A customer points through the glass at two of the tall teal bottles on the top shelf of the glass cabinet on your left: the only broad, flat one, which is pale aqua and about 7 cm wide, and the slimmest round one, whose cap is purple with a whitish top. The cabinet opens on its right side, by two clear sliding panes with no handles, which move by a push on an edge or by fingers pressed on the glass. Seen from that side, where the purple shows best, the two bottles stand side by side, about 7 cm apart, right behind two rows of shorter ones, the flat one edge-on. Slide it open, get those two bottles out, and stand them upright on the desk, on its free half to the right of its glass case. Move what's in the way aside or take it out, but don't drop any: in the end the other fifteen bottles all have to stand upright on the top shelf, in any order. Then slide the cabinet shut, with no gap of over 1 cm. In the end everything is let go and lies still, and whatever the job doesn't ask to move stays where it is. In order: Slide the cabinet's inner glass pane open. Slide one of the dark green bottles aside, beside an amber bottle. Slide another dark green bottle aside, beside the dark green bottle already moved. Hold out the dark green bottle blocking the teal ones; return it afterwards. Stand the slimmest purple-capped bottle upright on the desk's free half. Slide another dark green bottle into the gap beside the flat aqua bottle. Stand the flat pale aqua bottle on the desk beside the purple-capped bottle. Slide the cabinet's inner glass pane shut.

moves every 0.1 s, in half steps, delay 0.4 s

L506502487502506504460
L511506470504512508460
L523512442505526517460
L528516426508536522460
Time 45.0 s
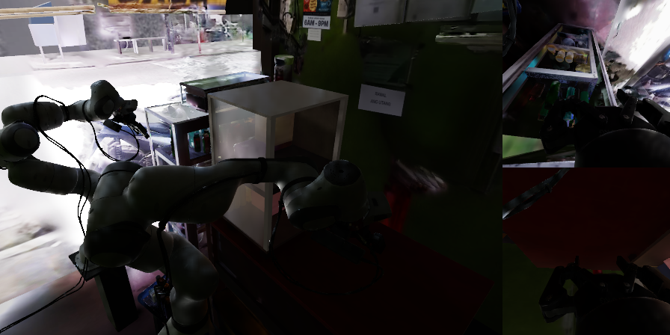C528 R582647414534587537427499569087e441588372 L365646615532587538425499567088e305598476

L535516413510544526460
L538518410512548527460
L538516413510550526460
L541514420511552524464
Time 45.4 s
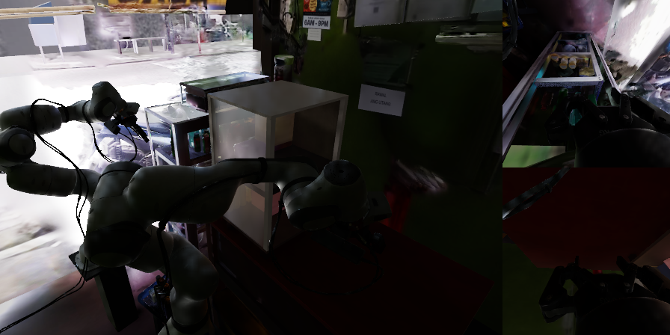C528 R582647414534587537427499569087e441588372 L368648607530588536436490576061e303602473

L538512426510552523473
L537512427510552523483
L535506433510554523493
L537502437511554524500
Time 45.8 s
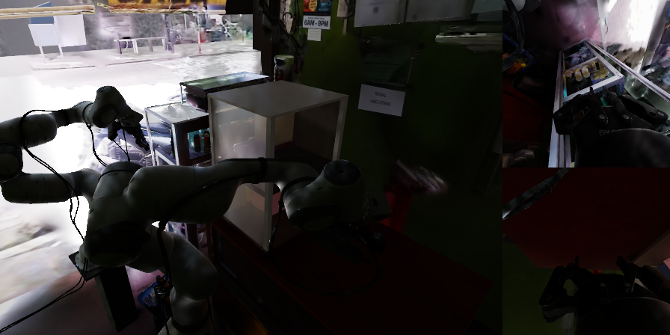C528 R582647414534587537427499569087e441588372 L376651589525591533471474592022e294613468

L535496443510554523500
L532494446508554522500
L530488452508552522500
L530486455508552522500
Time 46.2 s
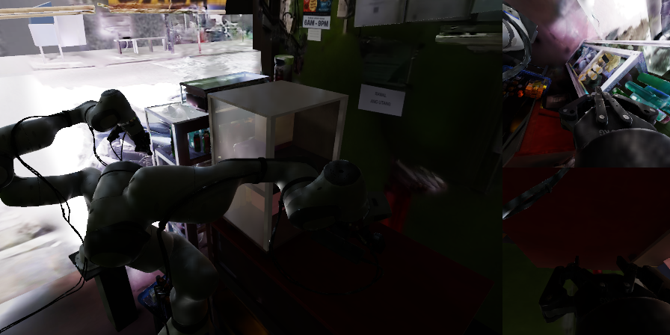C528 R582647414534587537427499569087e441588372 L384653575522593531515466593000e285620473

L534484460508552522500e485476570
L533484465507552521500e493472571
L536482467507550521500
L537480473508546519500
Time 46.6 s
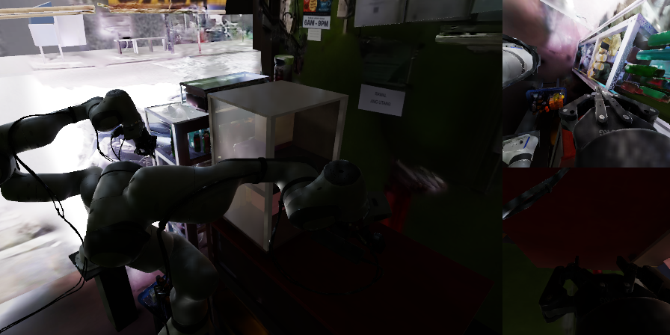C528 R582647414534587537427499569087e441588372 L391652564519594529555465576000e279620484

L541480481508544519500
L544482484508542519500
L550484489506536518500
L556484493506534518500
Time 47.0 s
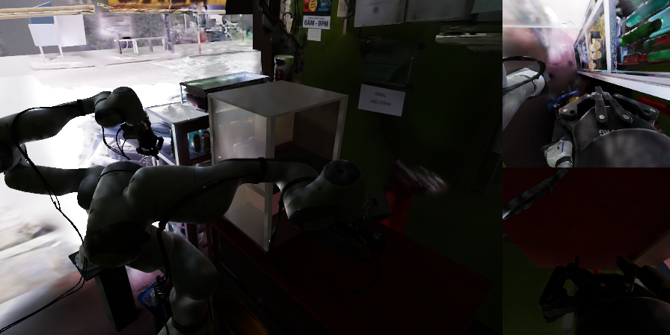C528 R582647414534587537427499569087e441588372 L399648556515595528586473543000e279612498

L563488504509528517500
L569492509510522516500
L576498517513512516500
L579500522513508516500
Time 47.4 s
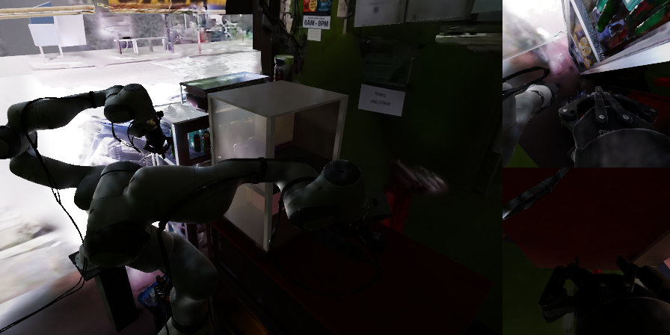C528 R582647414534587537427499569087e441588372 L408646553512595528597483518000e286603506

L582504529518500516500
L582506532522494517500
L573510537532484518500
L565512541539478518500
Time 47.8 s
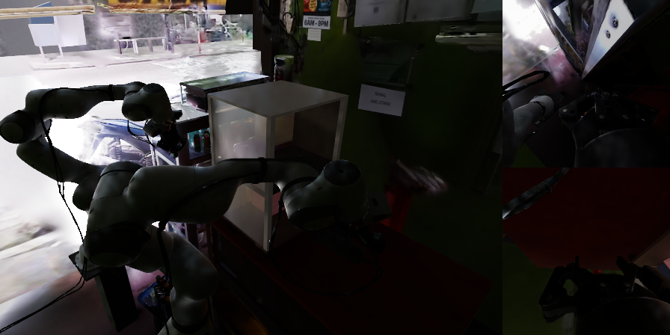C528 R582647414534587537427499569087e441588372 L422645555505594535600494504000e302591511

L543510539548472520500
L530508536554470519500
L512506533558472518500
L502508532559474516500
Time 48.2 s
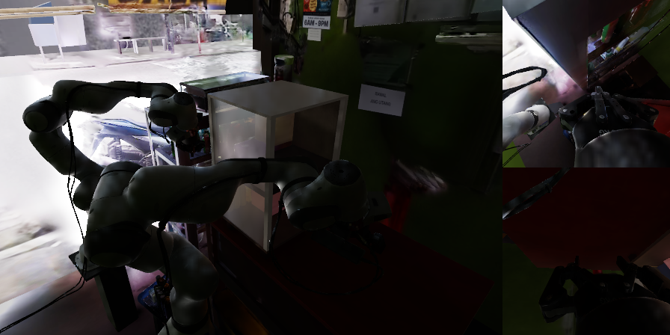C528 R582647414534587537427499569087e441588372 L438647563490585551599505511000e326581511

L489506540560476514500
L486504543560478512500
L486504543544486509500
L491500537529492505500
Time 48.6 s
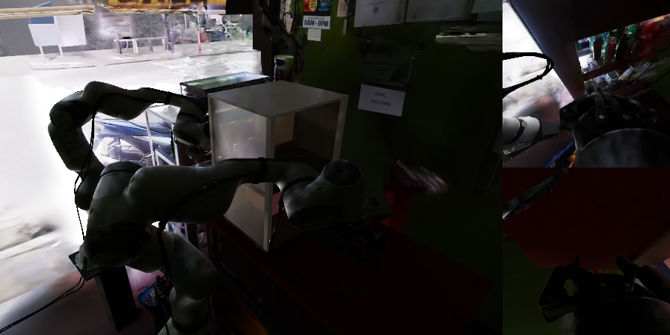C528 R582647414534587537427499569087e441588372 L442650571467557575594509534000e350579511

L497494520513498500500
L499494504
L501498496
hold
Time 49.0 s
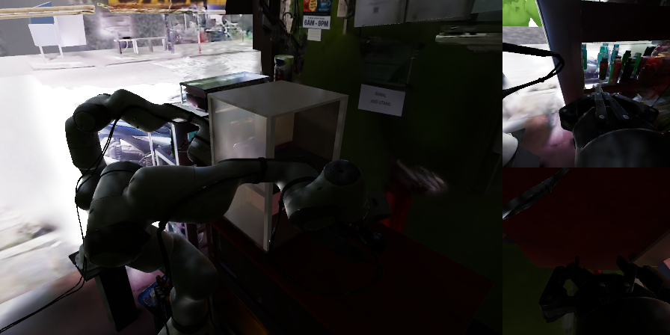C528 R582647414534587537427499569087e441588372 L439651580452522585587501549000e366581514

hold
hold
hold
L497496508497502500500
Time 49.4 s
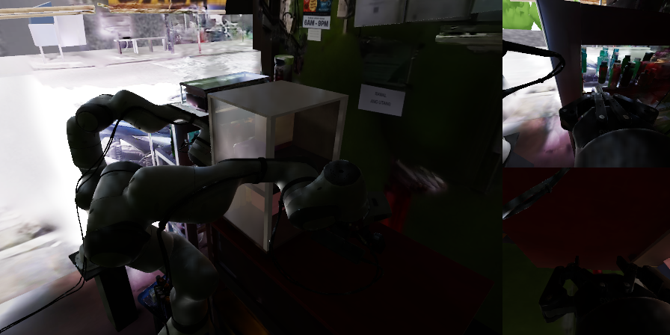C528 R582647414534587537427499569087e441588372 L439651581452521585587500549000e367581514

L495490516
L491484531497506498500
L489480540497508498500
L490484533497506498500
L491486524496504499500
L500496510
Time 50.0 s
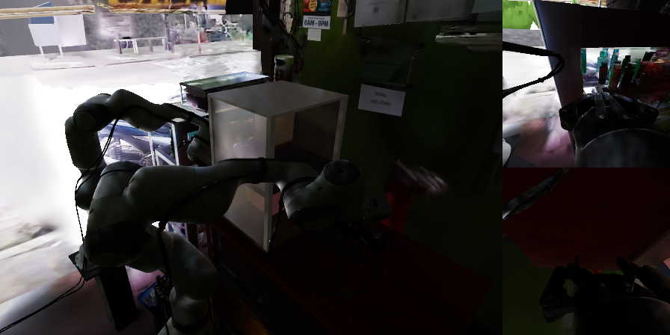C528 R582647414534587537427499569087e441588372 L438649583453522586588500548000e365581514

L501500506
hold
hold
hold
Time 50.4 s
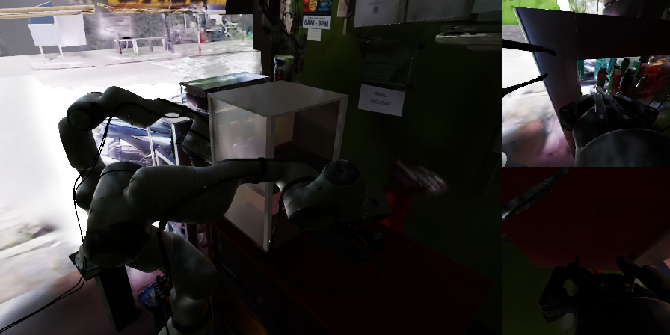C528 R582647414534587537427499569087e441588372 L436646588456525587589501545000e359580514

L500502503
L496502505
L491500511
L489500514
L484498520
L480498525
L486498530
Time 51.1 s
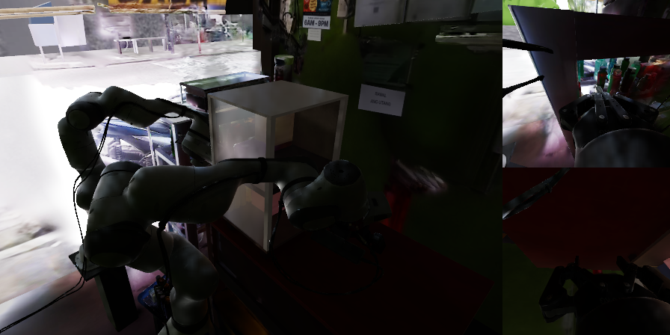C528 R582647414534587537427499569087e441588372 L436646589457525587590501544000e358579514

L494498533
L511498541502498501500
L523498549
L530498552502500501500
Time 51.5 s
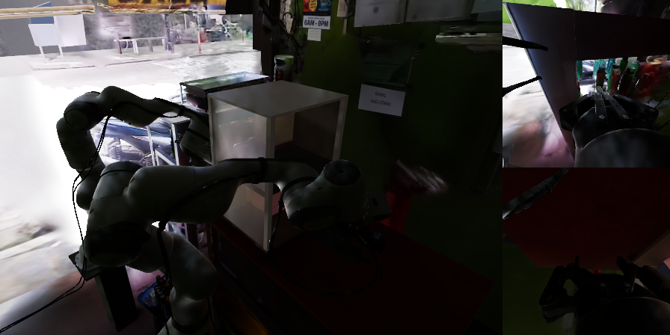C528 R582647414534587537427499569087e441588372 L436646589459526588591500542000e358579514

L530498552
L530498552502500501500
L531498555502502501500
L531498555
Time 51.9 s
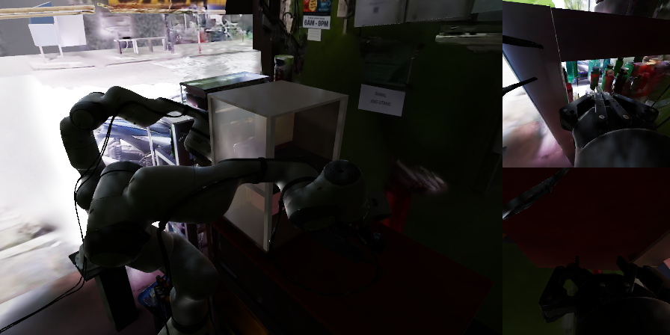C528 R582647414534587537427499569087e441588372 L442646594460525588591500541000e361580515

L529498554502500501500
L529498554500500503500
L529498556
L529498556500500500500
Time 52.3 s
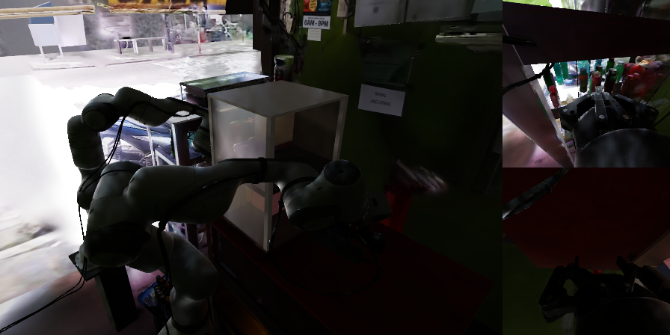C528 R582647414534587537427499569087e441588372 L452646602463525590593500538000e369582518

L529498556
L528498555502500501500
L528498555502500501500
L528498555502502501500
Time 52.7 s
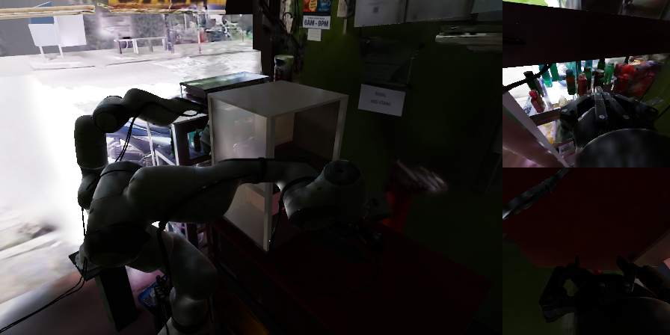C528 R582647414534587537427499569087e441588372 L461646610465525590593500536000e376585522

L529500556
L529500556502500501500
L529500556502500501500
L529500556
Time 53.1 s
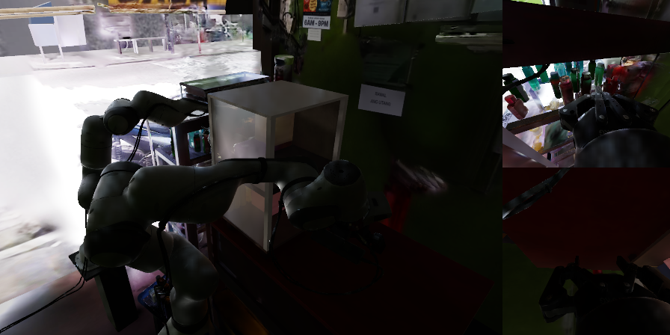C528 R582647414534587537427499569087e441588372 L468646616468525591594500533000e382588524

L528500555499500502500
L526500554
L523500551500500500500
L511500541
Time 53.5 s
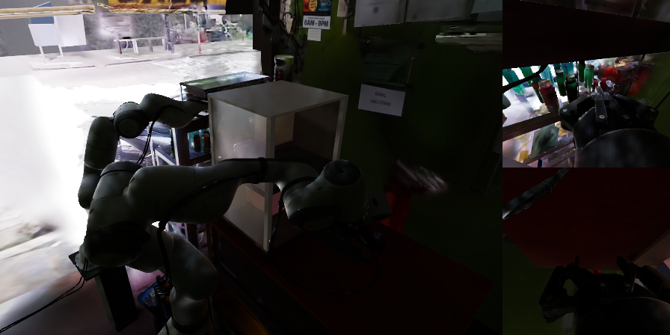C528 R582647414534587537427499569087e441588372 L477646624470524592595500531000e388593528

L504500537502500501500
L501500534
L503500535
L498500534
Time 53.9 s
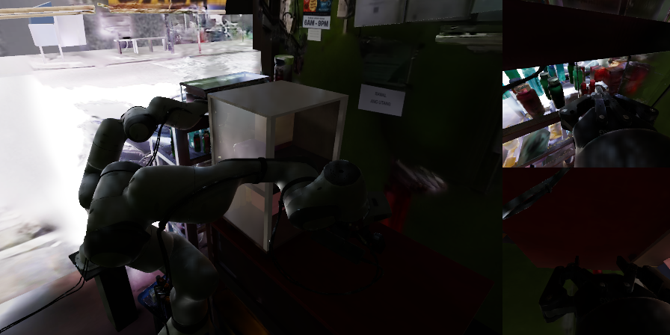C528 R582647414534587537427499569087e441588372 L485646631472525593596500529000e394598531

L494500531
L492500529
L494500531500498500500
L495500532
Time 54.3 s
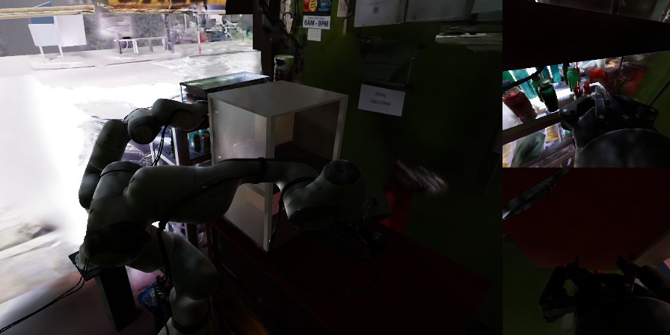C528 R582647414534587537427499569087e441588372 L489646634474524593596500527000e397601533

L492500529
L486500524
L482500519
L481500518
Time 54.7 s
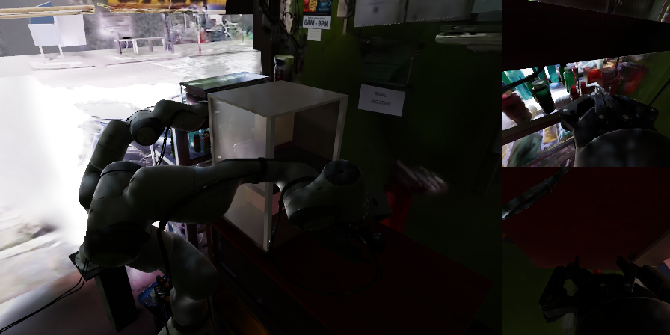C528 R582647414534587537427499569087e441588372 L491646635474525593596500526000e398602533

L481500518
L500500500500500500500
hold
hold
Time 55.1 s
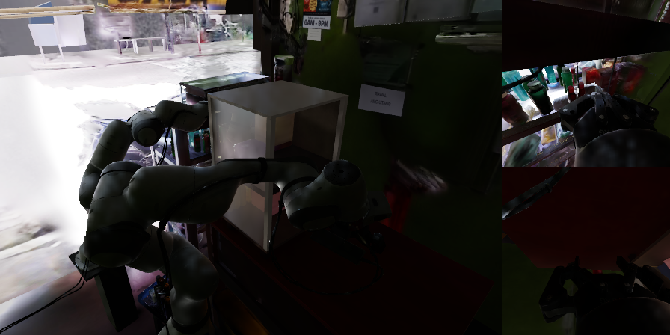C528 R582647414534587537427499569087e441588372 L492646636475525594597500526000e399603534

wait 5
L500500487
L500502472
L480506448504496501500
L460508435506492502500
L436514426512488504540
L426514423516484505540
L418520423518480506540
L419520425516480505540
L414518435515478507532
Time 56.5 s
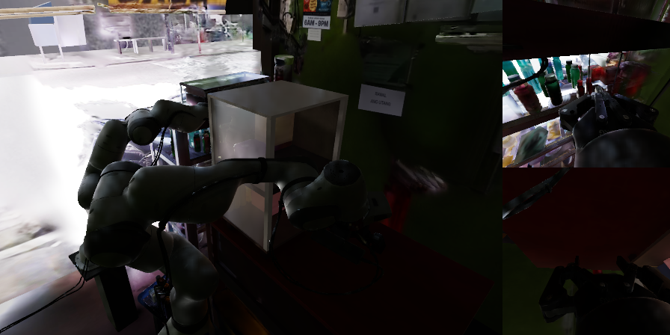C528 R582647414534587537427499569087e441588372 L487648626471521593595501530001e397600530

L410516439515478507523
L421514461512480504514
L431512478508484503505
L448504505502490501500
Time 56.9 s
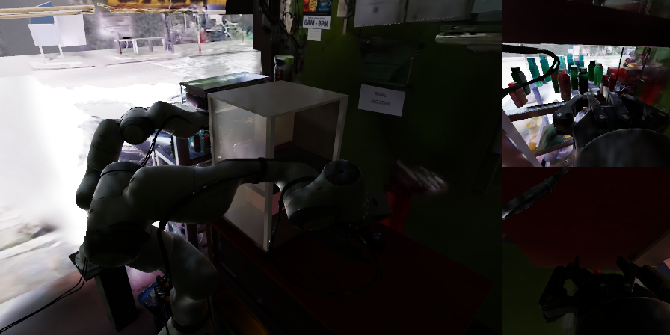C528 R582647414534587537427499569087e441588372 L470652611457508590590501543035e394596524

L463502511500494500500
L484502508
L494502501
L502502494
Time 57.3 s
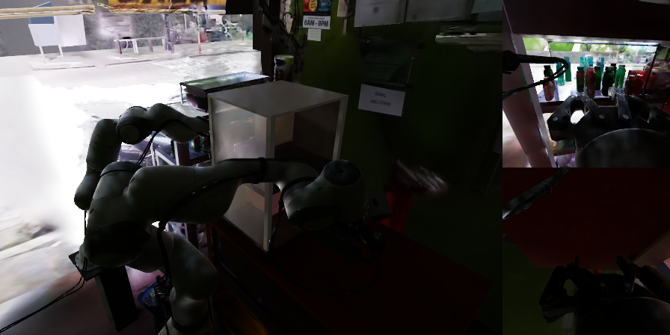C528 R582647414534587537427499569087e441588372 L454654604445500584584501555054e393595522

L501500496
hold
hold
L491500511
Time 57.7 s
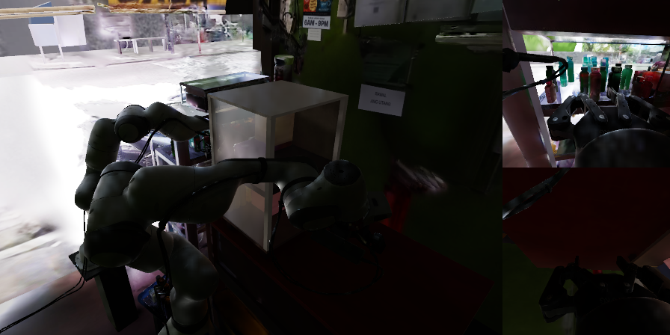C528 R582647414534587537427499569087e441588372 L451654606444500583583501556054e392594522

L483500522
L470500545
L462500557
L469500549
L480500532
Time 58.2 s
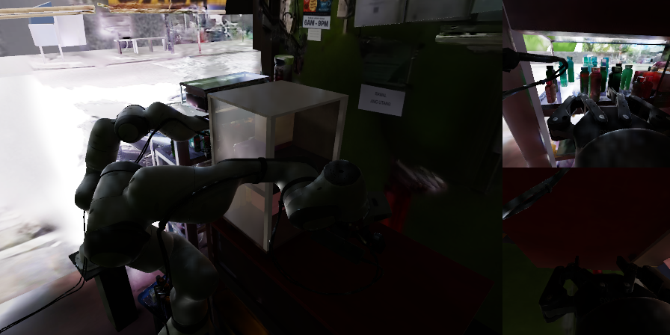C528 R582647414534587537427499569087e441588372 L450654607443500582582501557054e391594522

L495498509501502498460
L500498503501500498460
L502498501500500500460
L502498501500500500460
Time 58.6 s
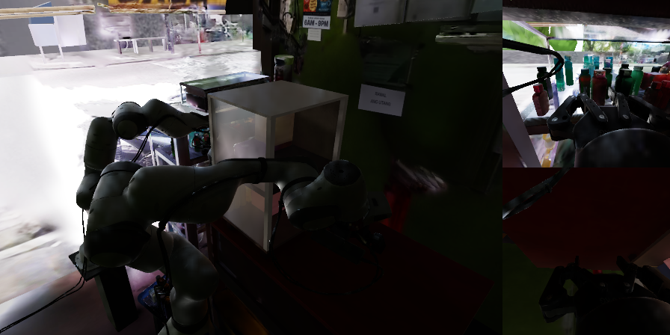C528 R582647414534587537427499569087e441588372 L443655617443500582582501557054e388592525

L502494501500500500463
L502488501500500500463
L502490501500500500463
L501494498
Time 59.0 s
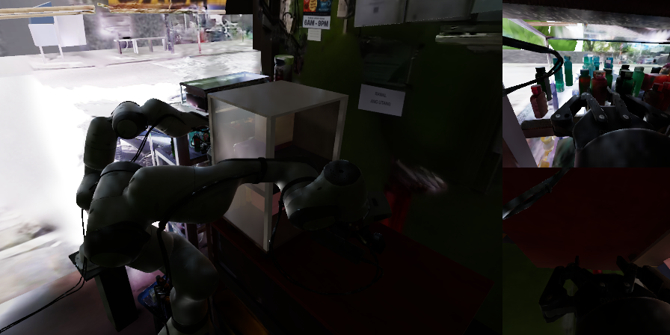C528 R582647414534587537427499569087e441588372 L442654618443500582582500557037e387591525

hold
hold
L491498493502494501490
L478498483500488503490
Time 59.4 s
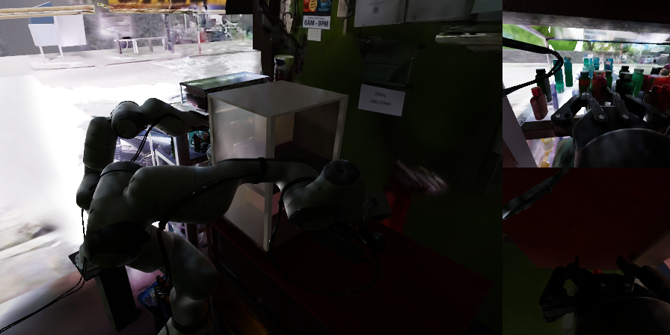C528 R582647414534587537427499569087e441588372 L442653618443501582582500557037e387591525

L461500469500476500490
L451500462500470500490
L442498464500464500490
L441500468500464500490
L443502485501464498490
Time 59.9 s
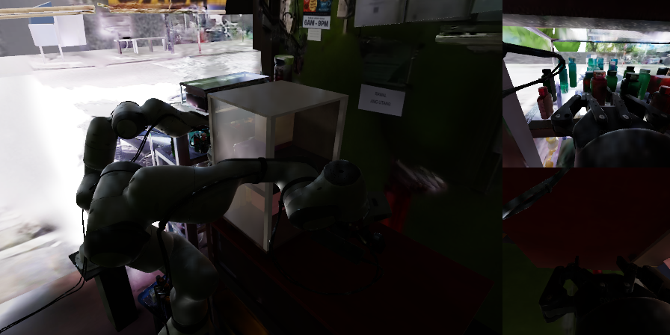C528 R582647414534587537427499569087e441588372 L439653615438500578578500562037e387592525

L450504499501466498490
L463506509500474500490
L474506510500480500490
L490504503500490500490
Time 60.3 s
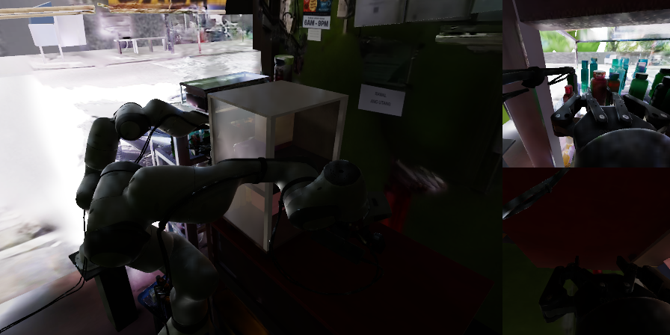C528 R582647414534587537427499569087e441588372 L426653609420500560560500580037e390593526

L497506500
L503504500
hold
hold
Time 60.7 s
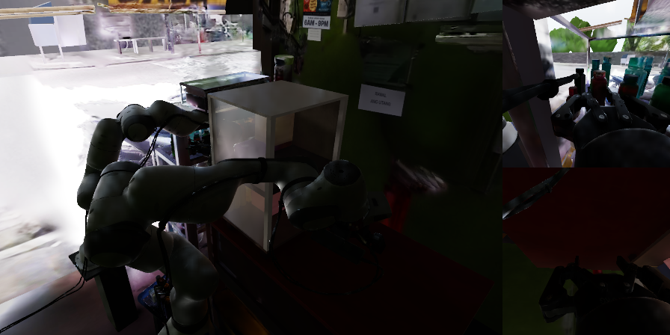C528 R582647414534587537427499569087e441588372 L419654610411500546546500589037e392596529

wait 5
L501502498500500500514
L501502498500500500506
L513502493500500500506
L523500487
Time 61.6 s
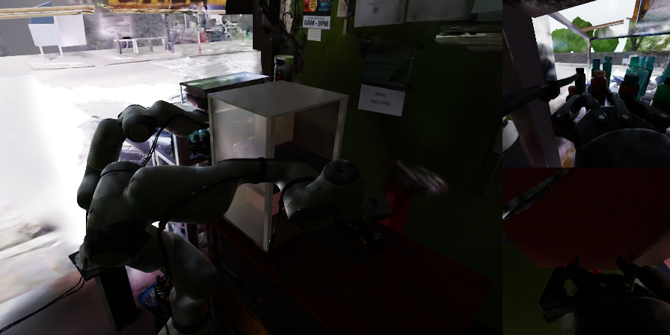C528 R582647414534587537427499569087e441588372 L418654610411499545545500589037e393597530

L544496476
L556494471
L577494480500512500510
L587494493500524500510
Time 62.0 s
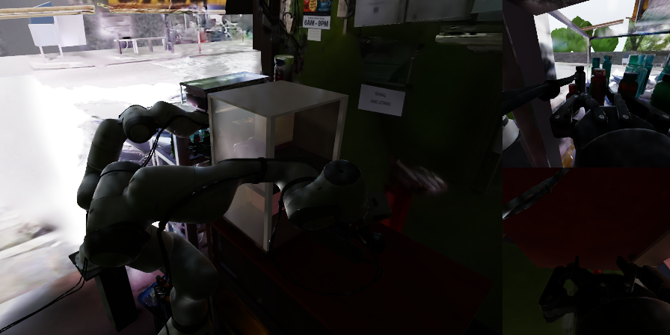C528 R582647414534587537427499569087e441588372 L420655609411500545545500589043e394598529

L590492502499532502509
L589492507499532502500
L575496521500532503500
L559494532502530501500
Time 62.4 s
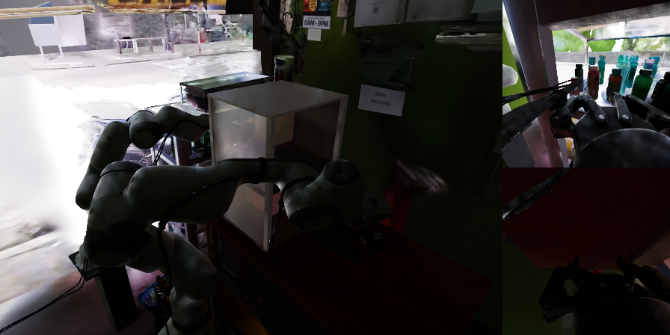C528 R582647414534587537427499569087e441588372 L434655605414500551551499586049e400602527

L548494548502532501500
L549492557499536502500
L537492547499528502500
L524494534500520500500
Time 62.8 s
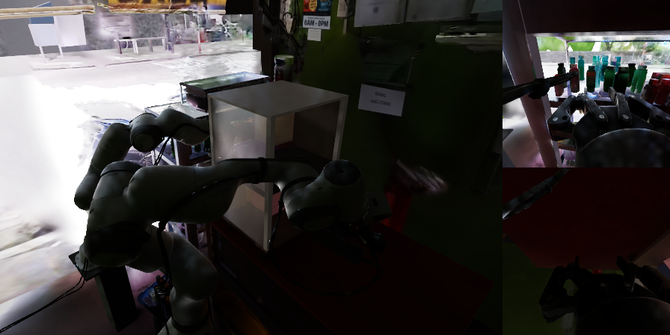C528 R582647414534587537427499569087e441588372 L452655606428500569569500572054e402603524

L510494516502510501500
L501496506
L496494499
L497492500
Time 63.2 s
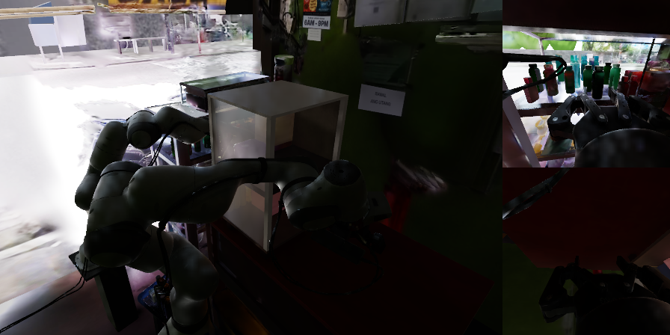C528 R582647414534587537427499569087e441588372 L461655616444501583583500556054e399601525

L497492500
L498494503
L498494503
L499496502
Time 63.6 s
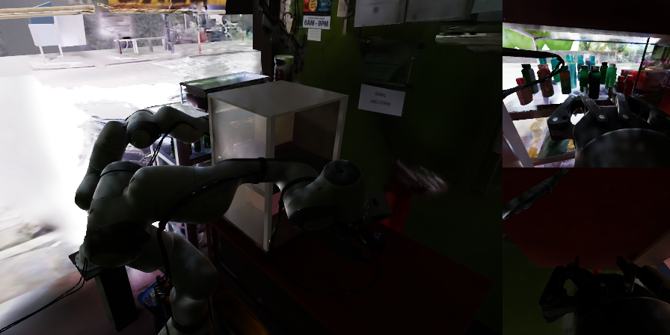C528 R582647414534587537427499569087e441588372 L463655617447501585585500553054e399600525

L499496502
L499496502
hold
hold
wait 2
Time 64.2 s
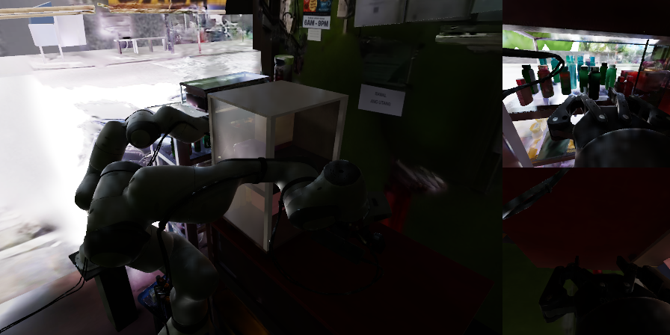C528 R582647414534587537427499569087e441588372 L462655617447500585585500553054e399600525

hold
L490500513
L483500525
L470500548
L464500558
L467500551
L478502534
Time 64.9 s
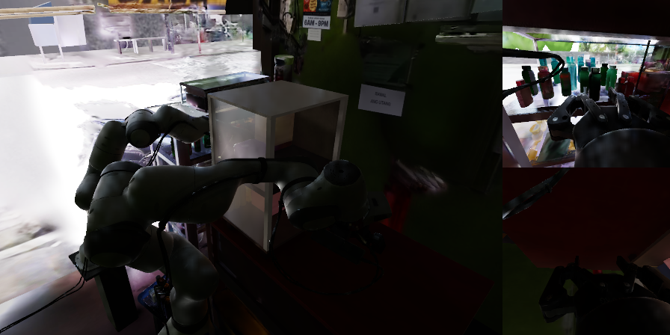C528 R582647414534587537427499569087e441588372 L461654618447500585585500553054e398600526

L494500511500500500460
L499500502500500500460
L501500498500500500460
L501500498500500500460
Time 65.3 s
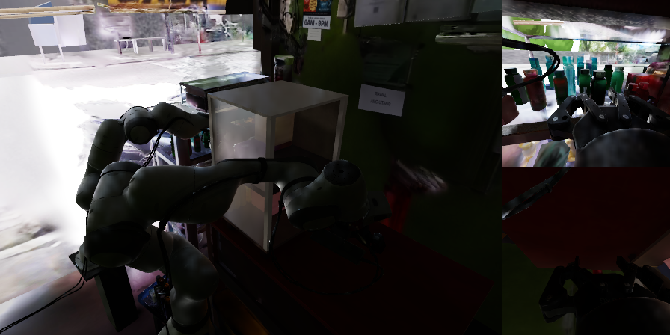C528 R582647414534587537427499569087e441588372 L454654629447500585585500553054e395598528

L501494498500500500463
L501490498500500500463
L500490500500500500464
L500494500
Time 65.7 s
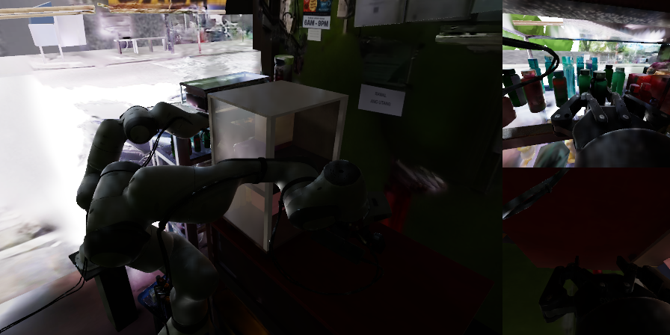C528 R582647414534587537427499569087e441588372 L454654630447500585585501553037e394597529

hold
hold
hold
L492500488500492500490
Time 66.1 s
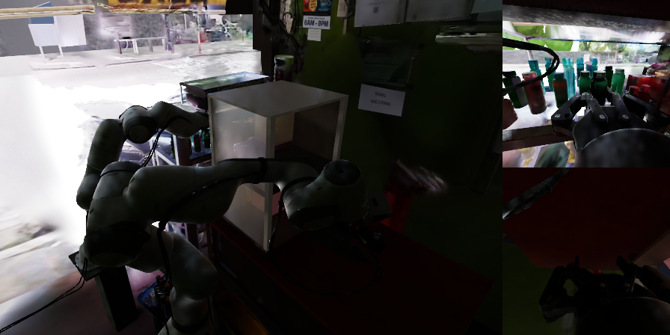C528 R582647414534587537427499569087e441588372 L454653630447500585585501553037e394597528

L482500478501486498490
L468502457501474498490
L458502444500466500490
L448502436500460500490
L448502436500460500490
L443502437498458499490
